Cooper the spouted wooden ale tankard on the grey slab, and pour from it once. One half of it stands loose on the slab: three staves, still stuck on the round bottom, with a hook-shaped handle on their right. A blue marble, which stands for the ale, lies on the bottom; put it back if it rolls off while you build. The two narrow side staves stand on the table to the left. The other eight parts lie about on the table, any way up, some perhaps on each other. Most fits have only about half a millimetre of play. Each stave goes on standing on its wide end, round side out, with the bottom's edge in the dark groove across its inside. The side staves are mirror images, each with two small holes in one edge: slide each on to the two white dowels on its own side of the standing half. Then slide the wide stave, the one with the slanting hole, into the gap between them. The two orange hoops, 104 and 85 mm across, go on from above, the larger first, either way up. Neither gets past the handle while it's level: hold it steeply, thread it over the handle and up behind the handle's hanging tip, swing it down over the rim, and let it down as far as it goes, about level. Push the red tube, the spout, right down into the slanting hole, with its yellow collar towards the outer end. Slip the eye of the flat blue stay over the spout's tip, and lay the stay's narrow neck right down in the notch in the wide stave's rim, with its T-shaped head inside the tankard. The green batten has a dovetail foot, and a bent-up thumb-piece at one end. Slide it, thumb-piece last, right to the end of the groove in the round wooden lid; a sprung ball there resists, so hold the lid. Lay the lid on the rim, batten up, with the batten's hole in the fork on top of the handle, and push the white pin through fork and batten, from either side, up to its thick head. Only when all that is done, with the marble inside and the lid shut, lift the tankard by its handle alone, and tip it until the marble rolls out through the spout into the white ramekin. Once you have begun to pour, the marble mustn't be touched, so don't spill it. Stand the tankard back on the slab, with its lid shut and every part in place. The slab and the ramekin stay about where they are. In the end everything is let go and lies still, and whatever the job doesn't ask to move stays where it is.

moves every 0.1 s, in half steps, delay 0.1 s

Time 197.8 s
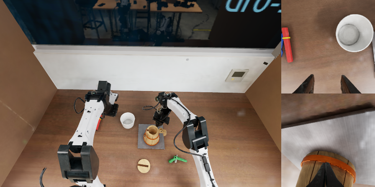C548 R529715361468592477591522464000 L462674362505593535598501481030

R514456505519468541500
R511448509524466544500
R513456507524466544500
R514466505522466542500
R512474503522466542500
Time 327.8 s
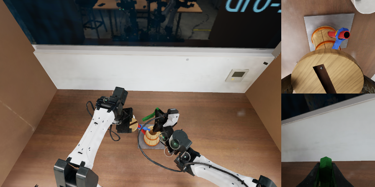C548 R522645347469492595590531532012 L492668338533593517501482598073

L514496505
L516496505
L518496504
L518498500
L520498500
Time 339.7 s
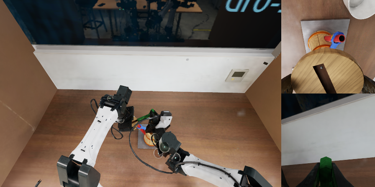C548 R516647347479493597592533523012 L492668340526595519499481598074

R446504478500480498490 L531490491497508484500
R448502480502478498490 L533490491497510484500
R448502480502478498490 L535488491499510484500
R450502480502478498490 L536488493499510484500
R450502480500478500490 L536488493499510484500
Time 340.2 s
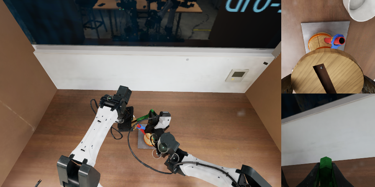C548 R516648347480493598592532522012 L491668340525595519499481598074

R450502480500478500490 L536488493499510484500
R450502480500478500490 L536488493499510484500
R450502482500478500490 L536488493499510484500
R450502482500478500490 L536488493499510484500
R450502482500478500490 L536488493499510484500
R450502480500478500490 L536488493499510484500
R452502482500478500490 L536488493499510484500
R450502482500478500490 L536488493499510484500
R500500500500500500490 L500500500500500500500
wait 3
R504498500
R510496501
R514492503
R520490502
R520490502
R520490502502498502490
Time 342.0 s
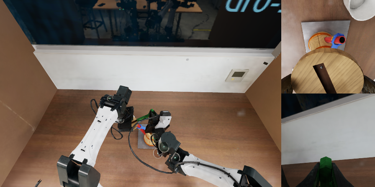C548 R516647347478493597592532523012 L492668340525595518499481598074

R520488504502498504490
R520486504502494504490
R521486506502494506490
R521484506503492508490
R521482506503492508490
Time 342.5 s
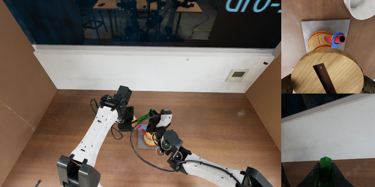C548 R516647348472493596590532529012 L492668340526595518499481598074

R520480504503492508490
R520478504503492510490
R522478502505496510490 L496500500
R522476500505500508490 L496500500
R522476498505504508490 L496500500
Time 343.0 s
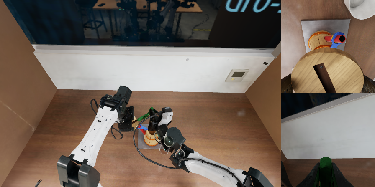C548 R516647350464494593587533536012 L492668340526595518499481598074

R522476496505506508490 L496502500
R522476496505506508490 L496500500
R522476496505506508490 L496500500
R522478500504508506490 L496502500
R522478502504508506490 L492502501
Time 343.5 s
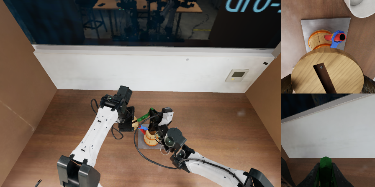C548 R516647349463494593587534537012 L493668340527594518500481598074

R520480502504508506490 L490502503
R518482504502508506490 L490504503
R516484505502508506490 L490506503
R516484505502508506490 L490506503
R516486505502508504490 L490506503
R514486505502508504490 L490506503
R514486505502506504490 L490506503
R512486505502506504490 L490506503
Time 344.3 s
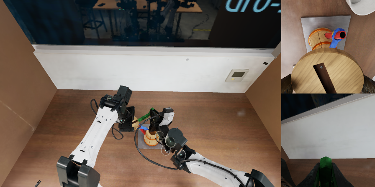C548 R517647349463493593586534537012 L493667339528594518500481598074

R510486503502504504490 L490506503
R508488501 L492506503
R502492502 L494506501
R495516506498502494490 L500504498
R491532513495502488490 L506502496
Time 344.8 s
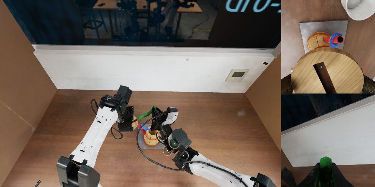C548 R519641347465487593584539537012 L492667340524595520500479598074

R491530513495502488490 L508502495
R493524509495500490490 L508502495
R496512504497500492490 L506500496
R498504502 L506500496
L506500498
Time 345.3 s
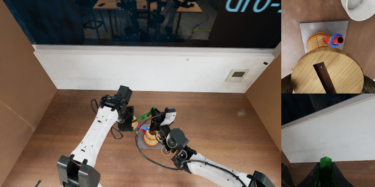C548 R518644348465491593586537536012 L492668340524595520500480598074

L504500498
hold
hold
hold
hold
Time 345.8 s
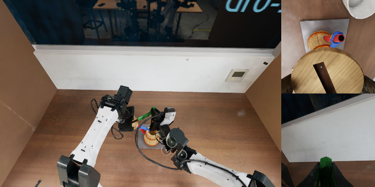C548 R518644348465491593586536536012 L492668340526595519500480598074

hold
R496500500
R492502499502502498490
R488502497
R488502495502504496490
R485496493
R485492491504502498490
R485496491
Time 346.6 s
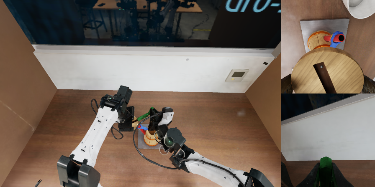C548 R516646349466493594588533534012 L492668340526595519500480598074

R483496491502504498490
R479502490
R477504488
R477508488
R477508488
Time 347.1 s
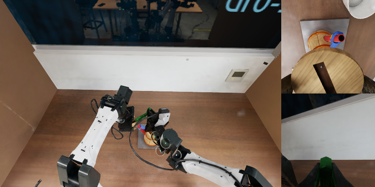C548 R512646348467493594589531534012 L492668340526595519500480598074

R479506490
R481506490
R483506489
R483506489
R483506489
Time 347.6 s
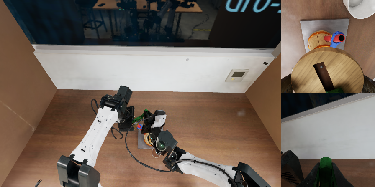C548 R509648347467492594589531534012 L492668340526595519500480598074

R481506490
R487504491
R491502493
R496500494
R496500494
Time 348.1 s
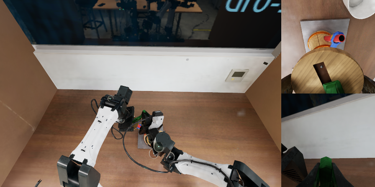C548 R506649346467492594589531533012 L492668340526595519500480598074

R498500494
R498500494
R498500494
R498502496
hold
hold
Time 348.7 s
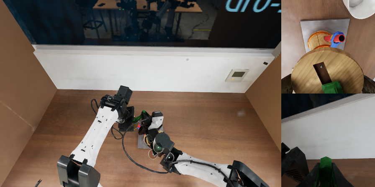C548 R506649346468492594589531533012 L492668340526595519500480598074

hold
R510498501
R520494504
R529488506
R535484505
R541478505502496502490
R540482503
R536490501
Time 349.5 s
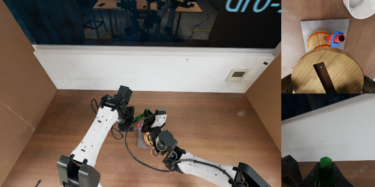C548 R510646347469491595589531532012 L492668340526595519500480598074

R534492501500494498490
R534492499
R536492499
R534492499
R532494501
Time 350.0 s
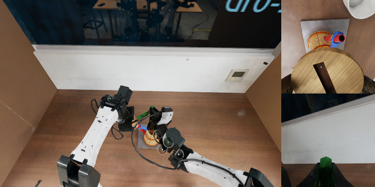C548 R517643349469490595590531532012 L492668340526595519500480598074

R526504500500494500490
R522514498500494500490
R514520497498494498490
R512514495
R505510494
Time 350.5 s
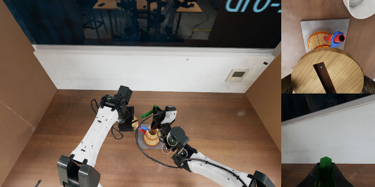C548 R520644350469491595590530533012 L492668340526595519500480598074

R501512492
R497510490
R493516491
R493520491
R489524491
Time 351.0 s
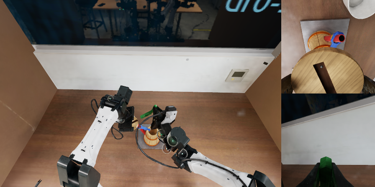C548 R520643350468489594589531534012 L492668340526595519500480598074

R489528493
R492530495
R496526496
R502522498
R504520498
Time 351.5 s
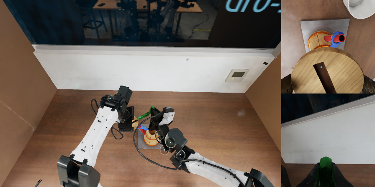C548 R517644349467489594588531535012 L492668340526595519500480598074

R504518498
R504520498
R504518498
R504516498
R502510498
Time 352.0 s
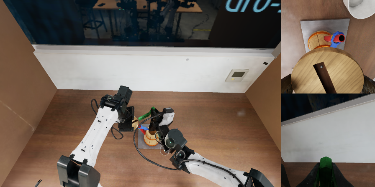C548 R517645349467490594589530534012 L492668340526595519500480598074

R502504500
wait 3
R498500498
R496502498498500502490
R494504499
R492504499
R494504501
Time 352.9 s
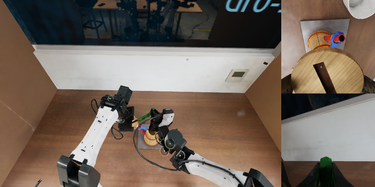C548 R517646348467491594589530534012 L492668340526595519500480598074

R496504500
hold
hold
R496502500
hold
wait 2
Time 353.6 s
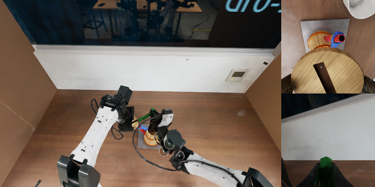C548 R517647348467492594589530534012 L492668340526595519500480598074

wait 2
R498498500
R496498500
R494498501
R492500501
R490500499
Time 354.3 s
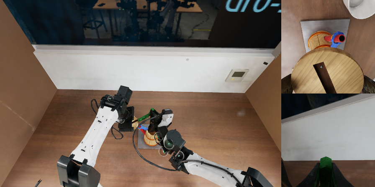C548 R517647348468492594589531533012 L492668340526595519500481598074

R490500499
R488500497
R486500497
R484502495
R482504498
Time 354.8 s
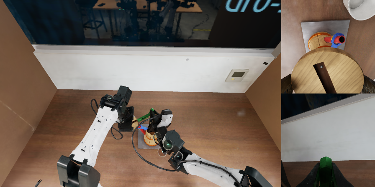C548 R516648348469491595589532532012 L492668340525595519500481598074

R484502497
R484502497498494498490
R484502497498494498490
R484500497498494498490
R484500497498494498490
R484500497498494498490
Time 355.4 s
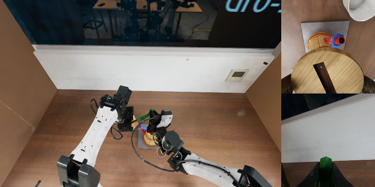C548 R516648348470491595590532531012 L491668340525595519499481598074

R486498497500494498490 L504498500
R486500495500494498490 L504498500
R488500495500494498490 L504498500
R488498497500494500490 L504498500
R490498497 L506498499
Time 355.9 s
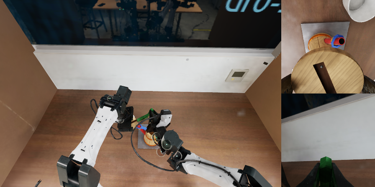C548 R516648348470492595590532531012 L491668340524595519499481598074

R490498497 L506498499
R490498495 L506498499
R492498497 L506498499
R492498497 L506498499
R492498497 L506498499
R492500497 L506498499
R492498497 L506498499
R492500497 L506498499
R492500497 L506498499
R494500497 L506498499
R494500497 L506498499
R494500497 L506498499
R494500497 L506498499
R494500497 L506498499
R494500497 L506498499
R494500497 L504498500
R494500497 L504498500
R494500499 L504498500
R496500500498494502490 L504498500
R496498500498494502490 L504498500
R496498500498494502490 L504498500
R496496498 L506498499
R496496496 L506498499
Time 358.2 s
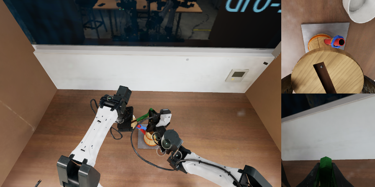C548 R515648349469493595590531532012 L491668340524595519499481598074

R496494494 L506498499
R496494494 L506498499
R494496495 L506498499
R491496493 L506498499
R491496493 L506498499
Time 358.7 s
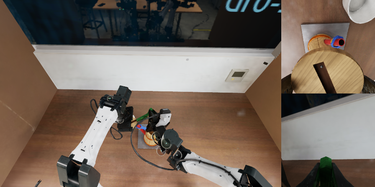C548 R515648349469493595590531532012 L491668340524595519498481598074

R494496495 L506498499
R494496495 L506498499
R491496493 L506498499
R491496493 L506498499
R493496493 L506498499
R494496495 L506498499
R493496493 L506498499
R493496493 L506498499
R493496493 L506498499
R491496493 L506498499
R493496493 L506498499
R494496495 L506498499
R498494494 L506498499
R504492496 L506498499
R508490497 L506498499
R512488499 L506498499
R516486501500498504490 L504498500
R520486500
R524484502
R528484502502502504490
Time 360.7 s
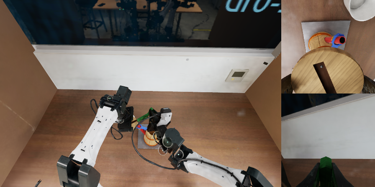C548 R516648349466494594589530534012 L492668340526595518499481598074

R532482503502504504490
R534482503502506504490 L494500502
R534482503502508504490 L494500502
R532482503502508506490 L492500503
R532482503502510506490 L490502503
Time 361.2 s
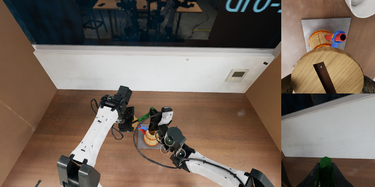C548 R516647349464495593589529536012 L493668339527595518499481598074

R532482503502510506490 L490502503
R530482501502510506490 L490502503
R526484500502510506490 L490502503
R520488500502510506490 L490502503
R518496502500512504490 L486502503501496506500
